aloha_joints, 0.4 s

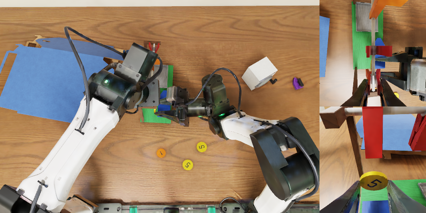R joints 24 107 44 31 -58 -28, 313 37 99, 8 95 -29, 100 -9 -3, 33. L joints -30 89 85 -61 2 -28, 318 69 208, 34 -21 -91, -6 -98 21, 16. Camera 53 36 883, 32 0 -95, 0 -100 0
[-0.524, 1.551, 1.480, -1.065, 0.031, -0.488, 0.17, 0.413, 1.870, 0.765, 0.544, -1.011, -0.480, 0.35]

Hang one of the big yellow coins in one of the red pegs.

[-0.522, 1.559, 1.481, -1.064, 0.029, -0.483, 0.11, 0.438, 1.846, 0.819, 0.524, -1.013, -0.448, 0.29]
